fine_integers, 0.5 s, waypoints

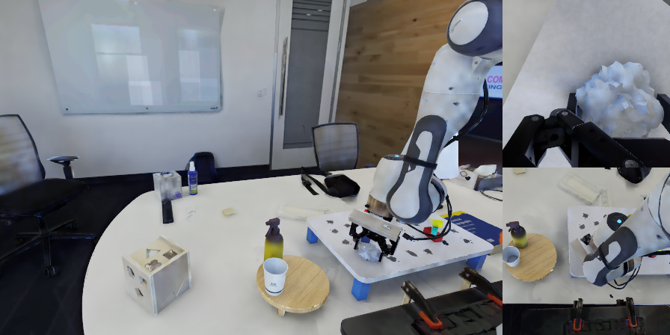R 421 17 109, 6 2 -100, 86 51 6, 77. Camera -146 612 662, 90 -28 -34, -29 -96 3
42060,1687,10870,15415,26901,647,7694

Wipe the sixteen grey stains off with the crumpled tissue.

41133,4703,10697,15516,27045,545,3725
